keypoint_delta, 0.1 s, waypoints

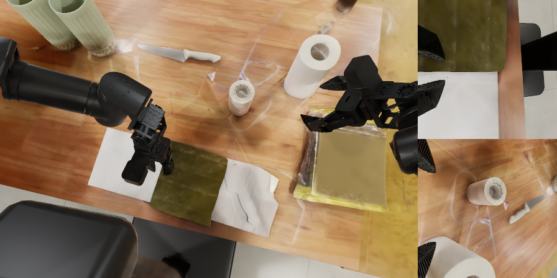R 231 673 265, -52 77 37, 59 0 81, 95. L -188 824 102, -9 94 -32, -96 0 29, 30. Camera 853, -4 97 24, 100 4 0

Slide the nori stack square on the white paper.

R500500500502500504497500496 L501506500526500492469501509
